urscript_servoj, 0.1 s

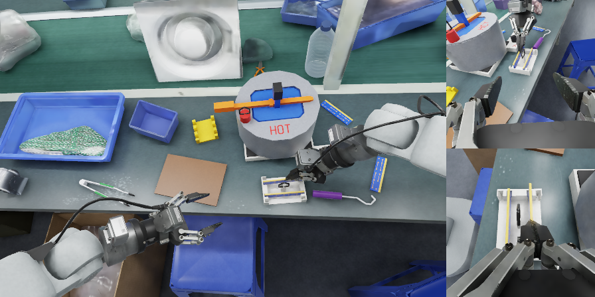R joints -135 -50 81 94 65 -7 -44, 449 -16 43, -7 62 -78, 99 13 1, 3. L joints 54 33 13 -136 -72 -23 19, 327 159 152, 46 -73 -50, -87 -49 -9, 69. Camera 141 34 850, 44 15 -89, 8 -99 -12
servoj([-2.3495, -0.8678, 1.4191, 1.6340, 1.1309, -0.1246, -0.7707]) # right
rq_move(247) # right
servoj([0.9396, 0.5719, 0.2352, -2.3748, -1.2610, -0.3991, 0.3295]) # left
rq_move(79) # left

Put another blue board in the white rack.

servoj([-2.3634, -0.8742, 1.4190, 1.6273, 1.1292, -0.1189, -0.7622]) # right
rq_move(253) # right
rq_move(76) # left
